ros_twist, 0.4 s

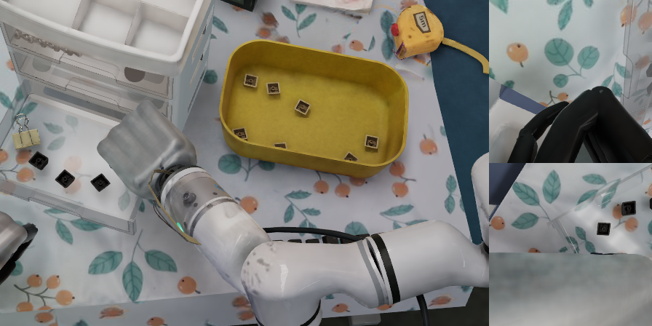R 339 14 68, -4 7 -100, 75 66 1, 29, tips -11 97 114, -27 123 138, -27 80 81, -39 88 64, -56 85 55. L 258 165 33, 5 -36 -93, 78 -57 26, 0, tips 1 100 105, 23 106 135, 24 80 83, 37 88 66, 53 88 56. Camera 2 9 866, 41 -13 -90, -7 -99 11

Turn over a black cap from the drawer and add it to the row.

right_twist: {linear: {x: 0.011, y: 0.065, z: -0.025}, angular: {x: 0.13, y: 0.16, z: -0.03}}
right_gripper: {position: 0.037}
right_thumb: {thumb_x: 0.000, thumb_y: 0.000, thumb_z: 0.000}
right_index: {index_x: 0.000, index_y: 0.000, index_z: 0.000}
right_middle: {middle_x: 0.000, middle_y: 0.000, middle_z: 0.000}
right_ring: {ring_x: 0.000, ring_y: 0.000, ring_z: 0.000}
right_little: {little_x: 0.000, little_y: 0.000, little_z: 0.000}
left_twist: {linear: {x: 0.000, y: 0.000, z: 0.000}, angular: {x: 0.00, y: 0.00, z: 0.00}}
left_gripper: {position: 0.000}
left_thumb: {thumb_x: 0.000, thumb_y: 0.000, thumb_z: 0.000}
left_index: {index_x: 0.000, index_y: 0.000, index_z: 0.000}
left_middle: {middle_x: 0.000, middle_y: 0.000, middle_z: 0.000}
left_ring: {ring_x: 0.000, ring_y: 0.000, ring_z: 0.000}
left_little: {little_x: 0.000, little_y: 0.000, little_z: 0.000}
